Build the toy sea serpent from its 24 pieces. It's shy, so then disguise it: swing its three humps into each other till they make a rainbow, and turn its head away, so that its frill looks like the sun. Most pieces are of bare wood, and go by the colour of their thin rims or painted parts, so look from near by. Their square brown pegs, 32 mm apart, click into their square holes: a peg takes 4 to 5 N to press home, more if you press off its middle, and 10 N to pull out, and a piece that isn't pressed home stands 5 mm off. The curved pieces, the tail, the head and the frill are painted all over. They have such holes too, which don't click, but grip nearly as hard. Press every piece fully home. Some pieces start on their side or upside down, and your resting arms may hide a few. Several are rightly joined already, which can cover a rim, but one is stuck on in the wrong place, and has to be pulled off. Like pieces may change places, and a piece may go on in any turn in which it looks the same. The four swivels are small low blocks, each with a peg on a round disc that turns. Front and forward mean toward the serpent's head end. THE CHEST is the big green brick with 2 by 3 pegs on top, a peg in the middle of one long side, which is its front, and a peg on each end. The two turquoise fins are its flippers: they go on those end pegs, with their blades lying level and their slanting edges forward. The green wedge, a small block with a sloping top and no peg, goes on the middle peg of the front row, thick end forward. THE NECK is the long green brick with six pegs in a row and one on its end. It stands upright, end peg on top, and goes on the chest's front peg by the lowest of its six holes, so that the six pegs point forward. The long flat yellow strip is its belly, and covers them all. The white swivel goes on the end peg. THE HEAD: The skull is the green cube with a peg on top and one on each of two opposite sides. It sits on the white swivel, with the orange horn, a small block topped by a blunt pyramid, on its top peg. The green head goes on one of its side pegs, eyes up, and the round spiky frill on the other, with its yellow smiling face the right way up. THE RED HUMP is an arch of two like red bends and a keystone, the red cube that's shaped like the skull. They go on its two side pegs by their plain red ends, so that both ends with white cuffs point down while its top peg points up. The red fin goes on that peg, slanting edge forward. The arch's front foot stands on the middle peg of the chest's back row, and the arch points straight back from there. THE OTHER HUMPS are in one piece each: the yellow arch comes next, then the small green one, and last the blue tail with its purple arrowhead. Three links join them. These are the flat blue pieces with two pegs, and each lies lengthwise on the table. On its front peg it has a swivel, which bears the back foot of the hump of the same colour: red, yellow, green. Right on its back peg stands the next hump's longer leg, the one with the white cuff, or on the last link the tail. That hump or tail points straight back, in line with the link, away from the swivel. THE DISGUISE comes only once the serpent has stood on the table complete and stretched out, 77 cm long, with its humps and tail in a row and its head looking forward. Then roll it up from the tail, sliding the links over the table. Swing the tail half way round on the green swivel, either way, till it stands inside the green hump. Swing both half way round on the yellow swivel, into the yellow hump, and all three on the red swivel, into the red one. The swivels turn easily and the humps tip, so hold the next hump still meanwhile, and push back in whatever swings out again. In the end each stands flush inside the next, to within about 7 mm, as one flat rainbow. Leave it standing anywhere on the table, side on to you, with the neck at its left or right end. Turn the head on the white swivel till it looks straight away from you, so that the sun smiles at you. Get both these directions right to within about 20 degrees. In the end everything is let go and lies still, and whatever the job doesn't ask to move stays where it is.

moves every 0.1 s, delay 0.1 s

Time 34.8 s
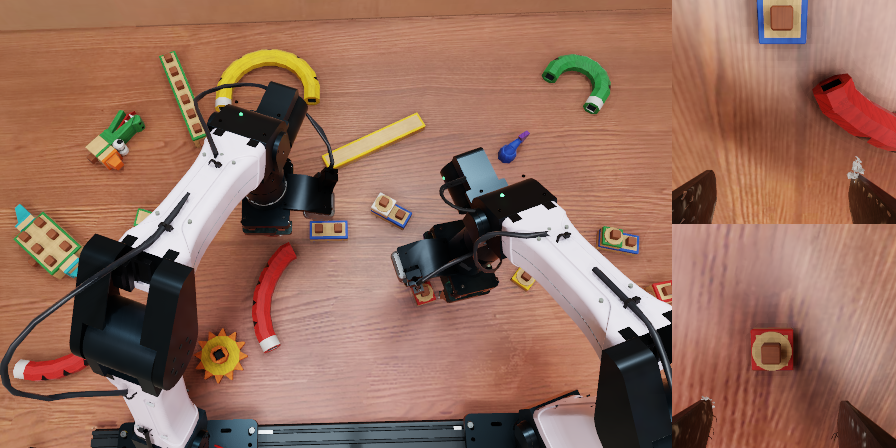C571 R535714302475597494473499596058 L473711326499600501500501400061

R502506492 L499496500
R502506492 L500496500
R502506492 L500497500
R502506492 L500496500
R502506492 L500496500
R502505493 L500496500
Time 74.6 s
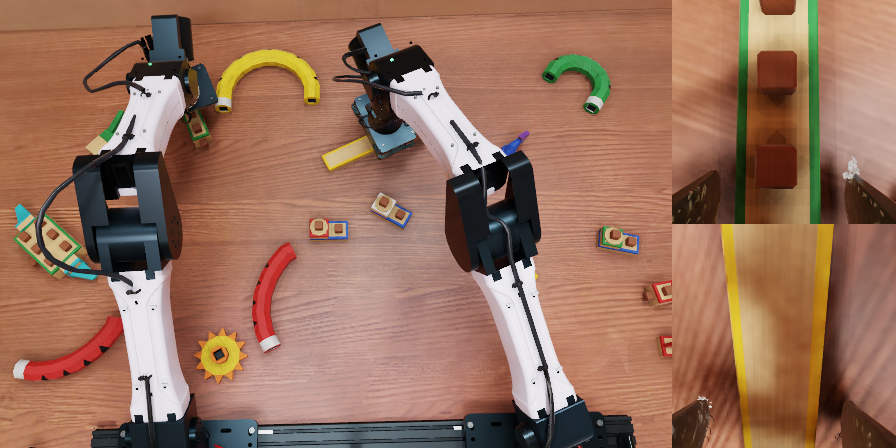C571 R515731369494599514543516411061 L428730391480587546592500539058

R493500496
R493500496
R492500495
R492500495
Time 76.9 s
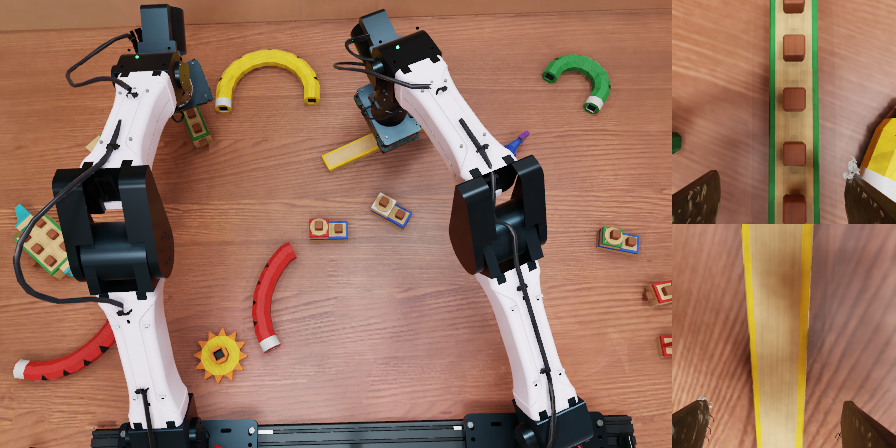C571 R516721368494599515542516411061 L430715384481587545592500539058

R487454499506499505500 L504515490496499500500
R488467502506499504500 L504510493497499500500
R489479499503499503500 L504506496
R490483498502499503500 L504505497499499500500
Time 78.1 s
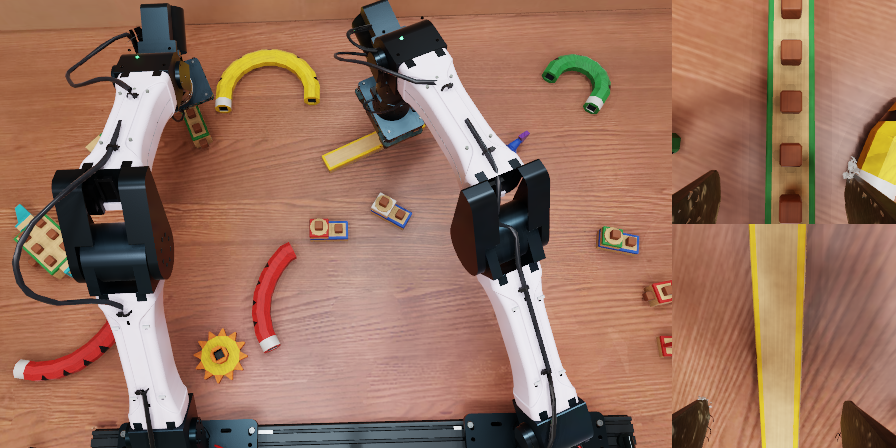C571 R517716367495599514543515411061 L430716384481587545592499540058

R490494497 L504499499
R490494497 L504499499
R490494497 L504499499
R490493497 L504499499
R491494497 L504499499
R491494497 L503499499
R491493497
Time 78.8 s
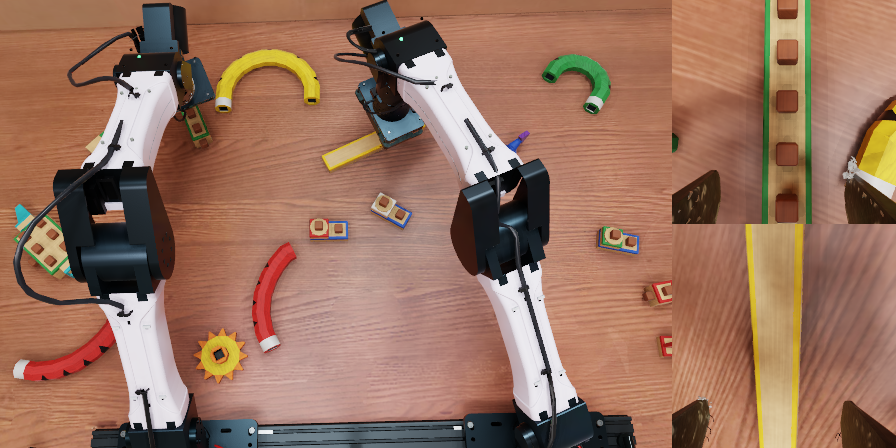C571 R517717367495599513543514411061 L431716384481587545592500539058

R490492497
R490492497
R490492497
R490492497
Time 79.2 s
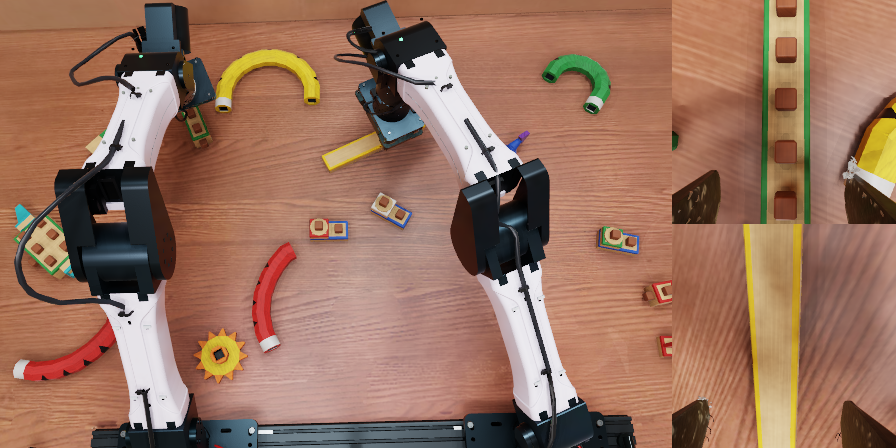C571 R517717367495599513543514411061 L431716384480587545592500540058

R491505496499499501500 L498502508502499500500
R491518494497499501500 L496505516504499500500
R491525495497499501500 L495514517503500500500
R491528497 L493522515
R490527498 L493525512
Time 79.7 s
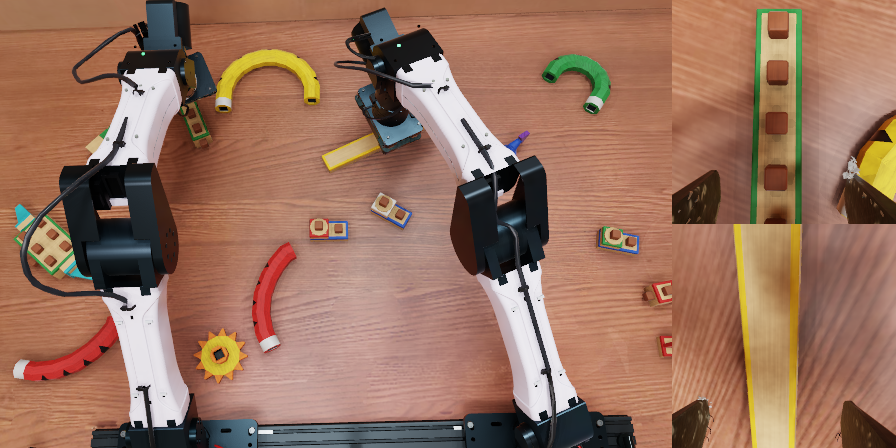C571 R517723367495599513543514411061 L431719388480586547592499540058

R490524498 L494522512
R491517496 L493515509
R491513496 L492511508
R490510497 L492509508
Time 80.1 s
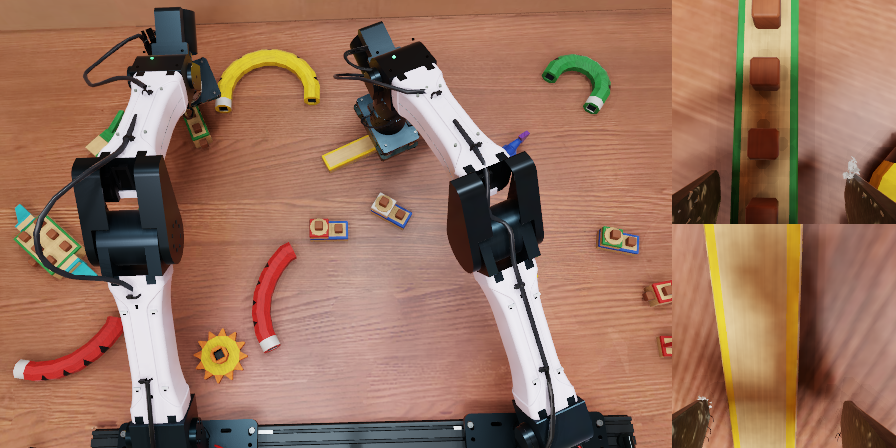C571 R517729367495599512543513410061 L431725391480586547592500540058

R490509498 L492508506
R490508498 L493510504
R489505499500499502500 L493510502499501499500
R488501501501499503500 L494510500
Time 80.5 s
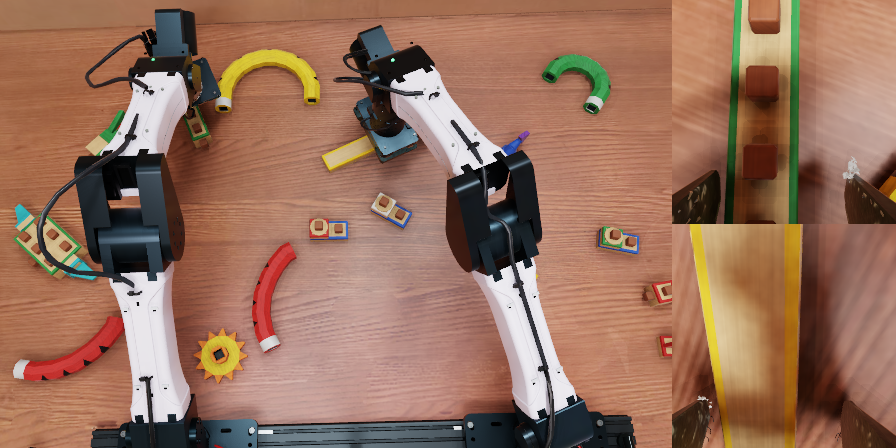C571 R517731368496599512543512410061 L430727392480586547591499541058

R488499502502499503500 L494511497498501499500
R487498503502499503500 L495511495
R488498503502499503500 L495510496
R489499499 L496510496
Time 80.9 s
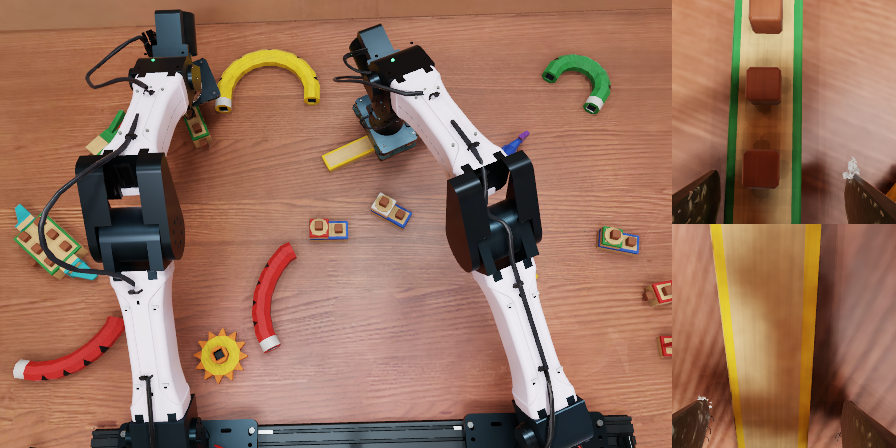C571 R516731369495599514543515411062 L430727392479586547591499541058

R489499499 L496510496
R489499499 L495510496
R489499499 L495510496
R489499499 L495510496
R490499499 L495510496
R490499499 L495510496
R490499499 L497510496
R490499499 L499510495
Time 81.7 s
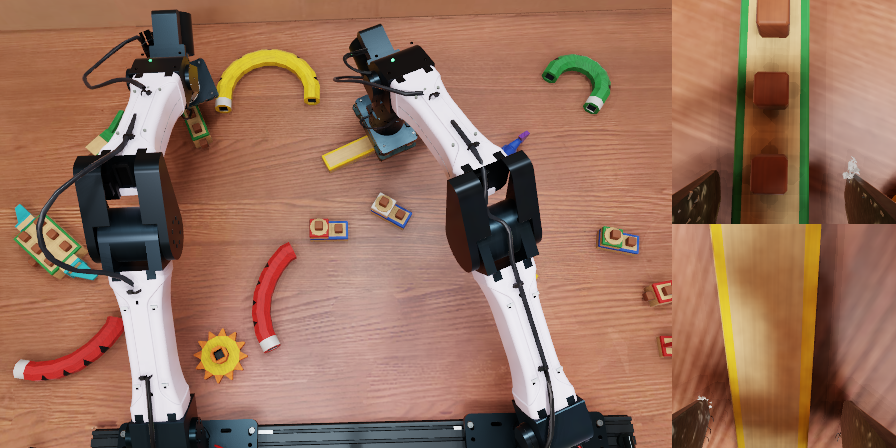C571 R516731369495599514543515411062 L428728392480586547591499541058

R490499499 L501508496
R490499499 L502505497
R490499499 L501504497
R490499499 L501504497
R491499499 L501504498
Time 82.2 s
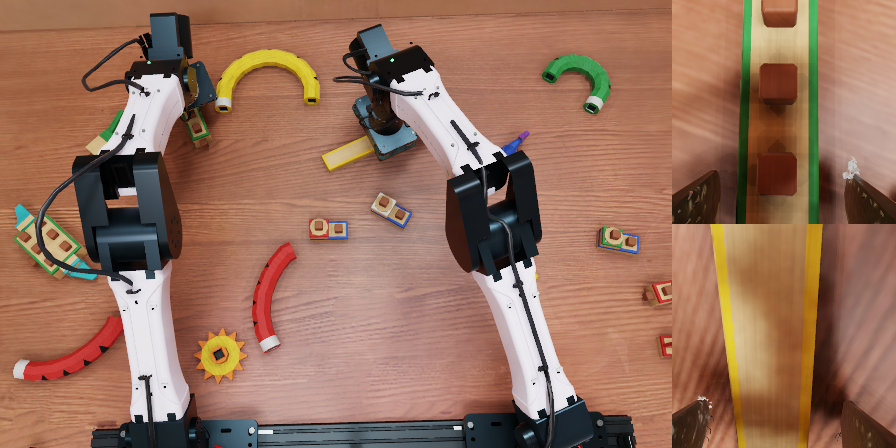C571 R515731369494599514543515411062 L428729392480586546592499540058

R494499499 L501503498
R497499500 L501503498
L501503498
L501503498
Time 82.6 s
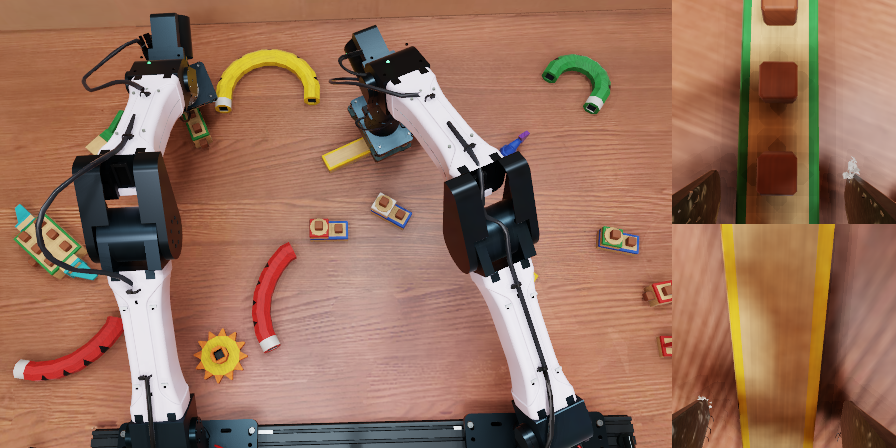C571 R514731368493599514544515411062 L428729392481587546592499540058

L501503498
L501503498
L501502499
hold
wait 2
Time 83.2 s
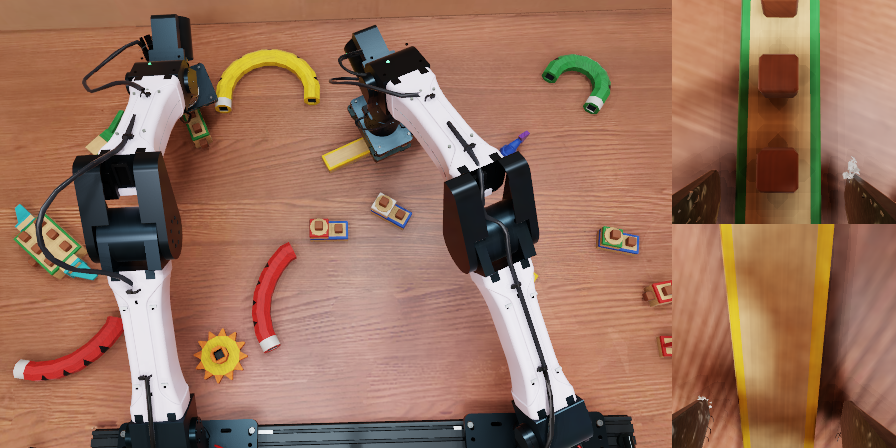C571 R514731368493599514543515411062 L428730391481587546592499540058

R500499501500500500460 L500501500499500500460
R500499501500500500460 L500501500499500500460
R501498500500500500460 L500500500500500500464
R502498500500500499469 L501499500500500500470
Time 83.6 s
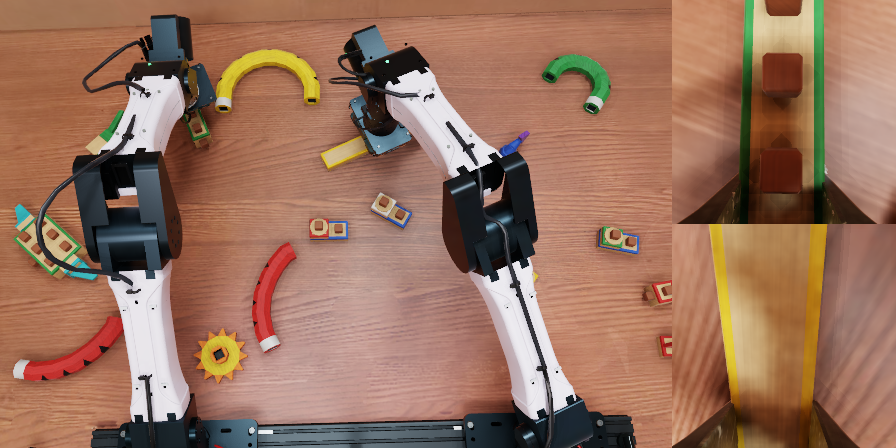C571 R513731369492599514543516411032 L428730391480587546592500540031

R502498500500500499469 L501500500500500500470
R502498500500500499469 L501500500500500500470
R502498500
R502498500
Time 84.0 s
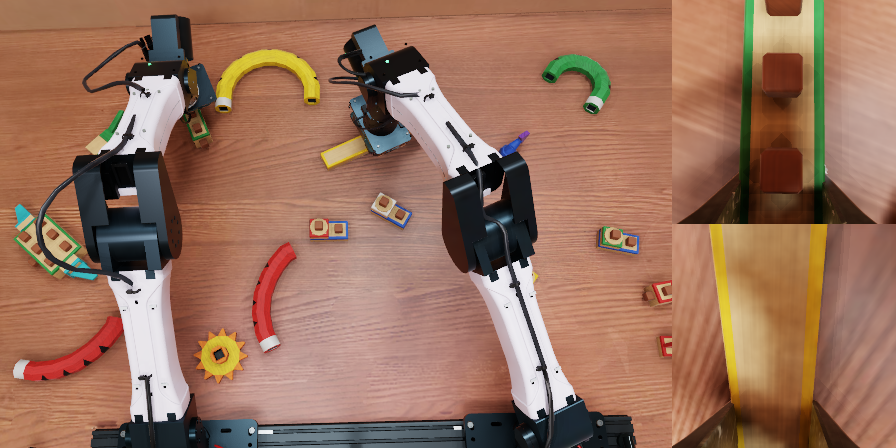C571 R513731369492599514543516411032 L428730391480587546592500540031

R502498500
R502498499
R502498499
R502498499
R502498499
R502498499
R502498500
R502498499
R502498499
R502498499
R502498499
R501487501502500500490 L500483501501500500490
R500476503 L500466503503500500490
R500466505504500501490 L500449504505500500490
R497458511507500502490 L500433508508500501490
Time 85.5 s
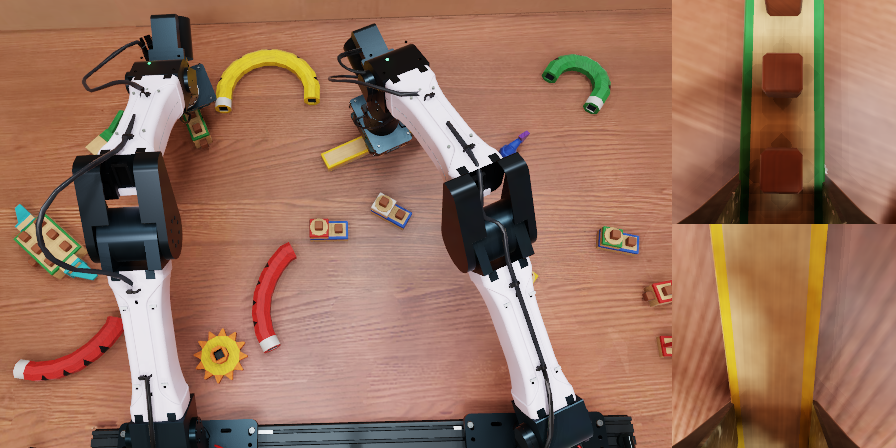C571 R513729368493599512543514411032 L428730391481588544592500540031

R507460503506500502490 L507435502508502501490
R517458497505500501490 L513437497509504501490
R526456489504500500490 L518441490508505500490
R530448489505500501490 L523451483505507500490
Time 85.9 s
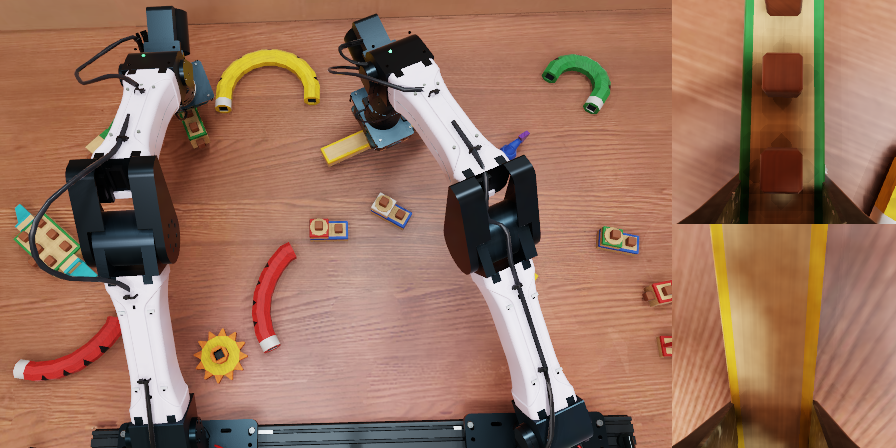C571 R515723366493599512543514411032 L430722386481589543592501539031

R538448491506500501490 L529459481505509500490
R542454490506500501490 L532462479506510500490
R543461488505499501490 L535461479507511500490
R532470490504498501490 L526461488508509500490
